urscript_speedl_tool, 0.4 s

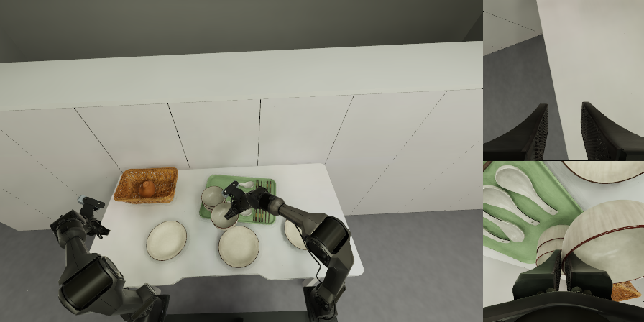R -55 823 446, -41 86 31, -68 -6 -74, 4. L -603 778 346, -35 87 35, 88 43 -18, 26. Camera 987, -2 76 65, 100 3 0

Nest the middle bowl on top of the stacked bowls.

speedl(in_tool([-0.120, -0.028, 0.012, 0.33, -0.04, 0.57]), a=5) # right
rq_move(255) # right
speedl(in_tool([0.000, 0.000, 0.000, 0.00, 0.00, 0.00]), a=5) # left
rq_move(189) # left
